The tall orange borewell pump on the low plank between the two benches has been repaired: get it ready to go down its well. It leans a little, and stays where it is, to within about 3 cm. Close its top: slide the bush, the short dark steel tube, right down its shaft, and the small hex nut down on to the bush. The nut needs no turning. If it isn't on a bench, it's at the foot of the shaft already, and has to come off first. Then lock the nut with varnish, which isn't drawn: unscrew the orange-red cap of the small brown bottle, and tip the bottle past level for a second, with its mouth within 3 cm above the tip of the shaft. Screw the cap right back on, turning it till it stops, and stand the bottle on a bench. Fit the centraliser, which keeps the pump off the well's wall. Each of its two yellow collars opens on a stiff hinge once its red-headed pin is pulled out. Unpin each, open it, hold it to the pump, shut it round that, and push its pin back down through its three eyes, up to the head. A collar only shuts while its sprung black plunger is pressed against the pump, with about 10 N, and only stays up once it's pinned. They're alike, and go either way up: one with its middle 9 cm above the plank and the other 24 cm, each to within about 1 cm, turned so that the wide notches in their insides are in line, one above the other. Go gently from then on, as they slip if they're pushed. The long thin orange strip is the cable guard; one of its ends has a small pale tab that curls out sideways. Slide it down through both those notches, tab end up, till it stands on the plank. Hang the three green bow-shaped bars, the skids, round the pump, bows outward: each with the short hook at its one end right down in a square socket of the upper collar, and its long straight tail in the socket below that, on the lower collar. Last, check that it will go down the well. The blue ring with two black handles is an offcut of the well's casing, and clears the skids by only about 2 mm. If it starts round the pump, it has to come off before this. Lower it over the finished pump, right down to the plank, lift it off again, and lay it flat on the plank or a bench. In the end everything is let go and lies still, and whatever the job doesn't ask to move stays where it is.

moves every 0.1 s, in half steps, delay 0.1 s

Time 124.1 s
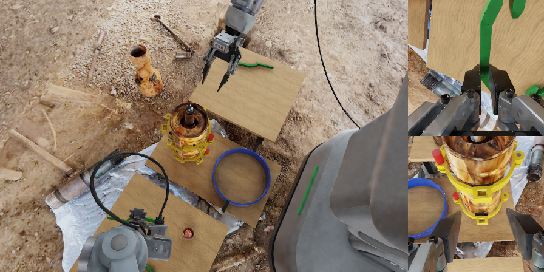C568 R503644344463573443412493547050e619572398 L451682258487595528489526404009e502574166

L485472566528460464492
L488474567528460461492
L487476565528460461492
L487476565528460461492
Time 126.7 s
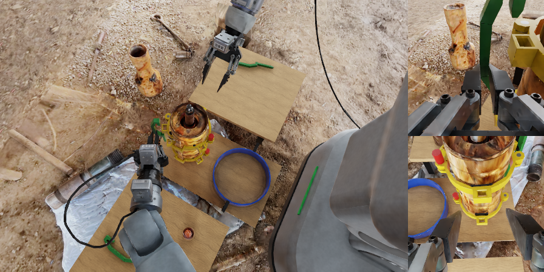C568 R503644344463573443412493547050e619572398 L461663319494531595600505505009e518606182

L512506500
L512506500
L509508500
L507512501
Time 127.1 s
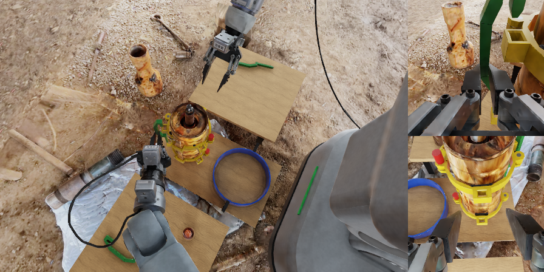C568 R503644344463573443412493547050e619572398 L463664319494531595600505505009e519607181

L505512501
L504512502
L501514502
L501512502
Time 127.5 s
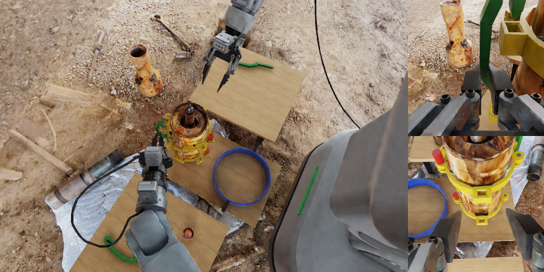C568 R503644344463573443412493547050e619572398 L463666319494531595600505505009e520607182

L499512503
L499514503
L501512502
L501512502
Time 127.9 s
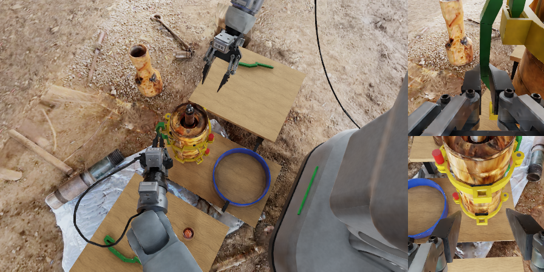C568 R503644344463573443412493547050e619572398 L463668319494531595600505505009e520608183

L499514503
L499514503
L498512501
L499514503
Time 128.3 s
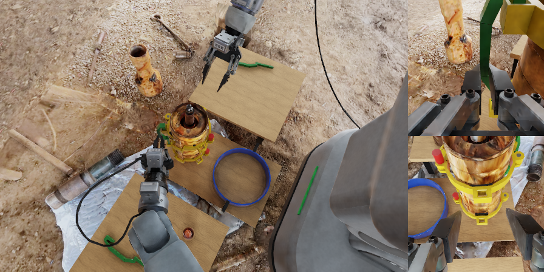C568 R503644344463573443412493547050e619572398 L463671319494531595600505505009e520609184

L499510503
L498506501
L498504501
L498504501
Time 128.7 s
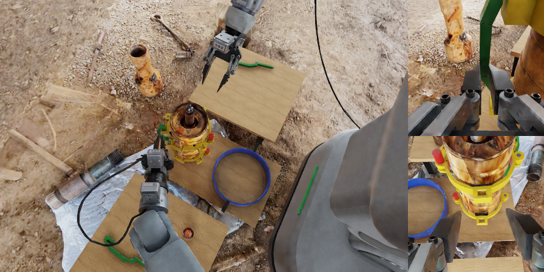C568 R503644344463573443412493547050e619572398 L463673319494531595600505505009e520609185

hold
hold
hold
L498500501501500502514
L498500501501500502510
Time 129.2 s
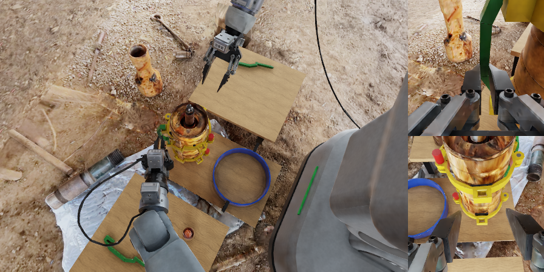C568 R503644344463573443412493547050e619572398 L463673319494531595600505505009e520610185

L499500503500500500508
hold
L503494489
L504490475
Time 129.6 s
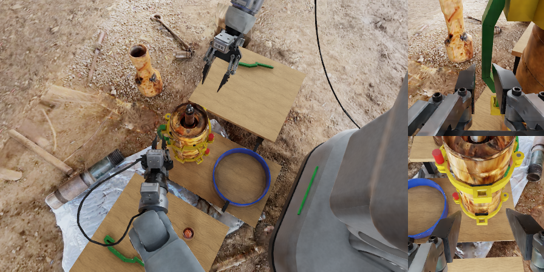C568 R503644344463573443412493547050e619572398 L463673319494531595600505505018e520609185

L490472439500500500507
L480456412500500500506
L462462393491490496510
L460476389482482489507
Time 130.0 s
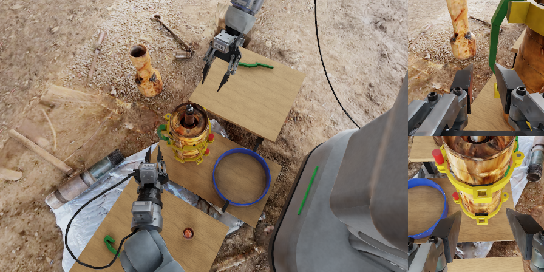C568 R503644344463573443412493547050e619572398 L459667305493532594600504506024e521603175

L462502388474472483505
L463522390465464479500e525448440
L468530392463462475500e523456452
L466524395465462474500
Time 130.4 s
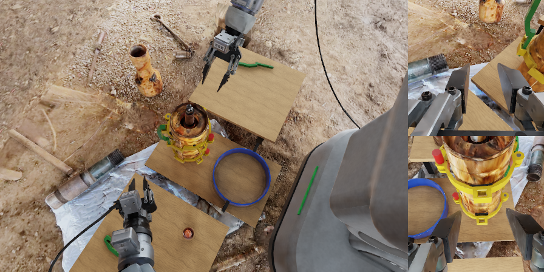C568 R503644344463573443412493547050e619572398 L450670281478554581595494530030e523591162

L461528391461462476500
L460528394462462478500
L460528394464462477500
L459528392463460475500
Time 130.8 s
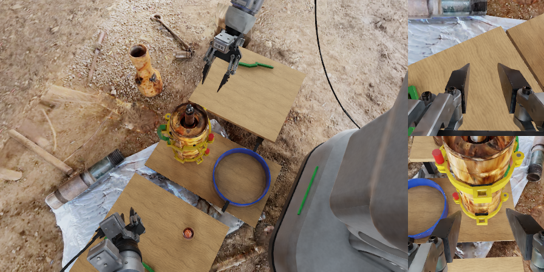C568 R503644344463573443412493547050e619572398 L442678258471579554581490558030e522584157

L452526392461460476500
L452526396464460477500
L454546399464470481500e395414530
L459562420470478485500e418460547
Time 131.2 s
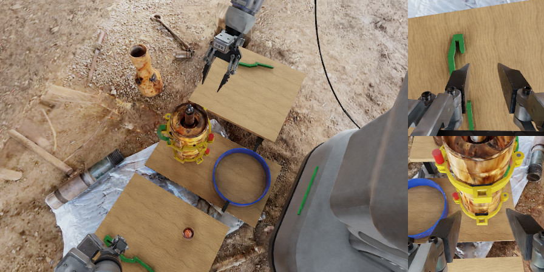C568 R503644344463573443412493547050e619572398 L434684238475594525559494580030e510575160

L471554457483490494500
L482540489494498501500
L497522502
L503510501e493496504
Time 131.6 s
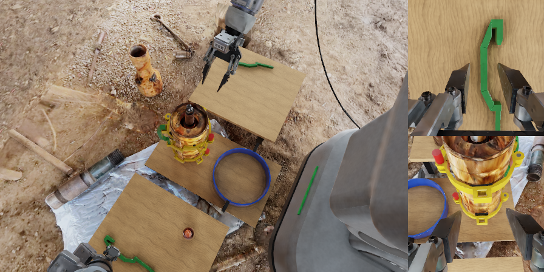C568 R503644344463573443412493547050e619572398 L429693230478596514553500585030e501572166

Le494492501
hold
hold
hold
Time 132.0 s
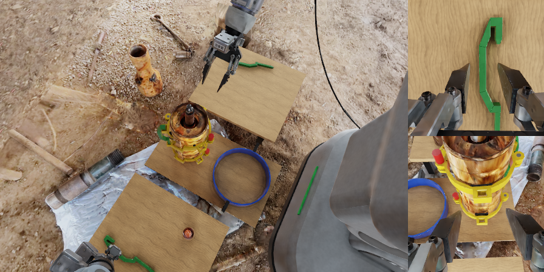C568 R503644344463573443412493547050e619572398 L429694231478597514553500585030e500572167

hold
L498506501
L497512502
L496524505
L493532508e481506523
L495534507e480504525
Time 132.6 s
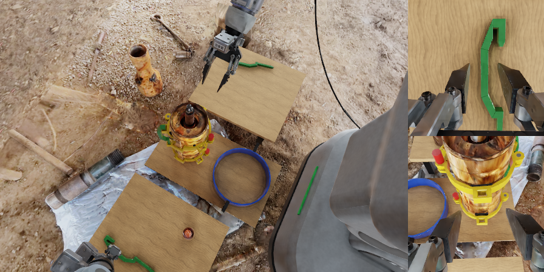C568 R503644344463573443412493547050e619572398 L428697231478596514553500585030e499573168

L493530504
L495522503
L497516502
L498508501500498500470
